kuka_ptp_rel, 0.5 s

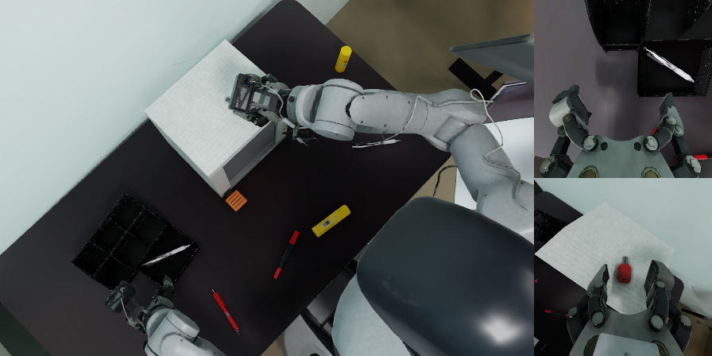R joints -30 -56 48 -110 -49 16 70, 554 -92 361, 77 34 -54, 50 -85 18, 65. L joints 87 -74 -101 -106 72 4 -72, 414 389 74, 49 9 -87, 18 -98 0, 121. Camera 253 126 1334, 14 -13 -98, -70 -71 0

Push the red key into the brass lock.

R: PTP_REL {A1 -0.74, A2 0.29, A3 -1.69, A4 0.51, A5 -0.70, A6 2.01, A7 -1.85}
R: GRIP(40.2)
